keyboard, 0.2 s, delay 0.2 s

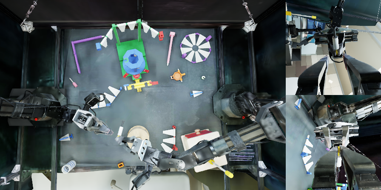R -71 585 -105, -92 33 22, -22 -89 39, 2. L -111 609 -79, 91 -31 -27, -22 -92 32, 25. Camera 857, 2 100 9, 100 -2 0

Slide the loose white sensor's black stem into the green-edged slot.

R> x2 L> a1 w3 k1
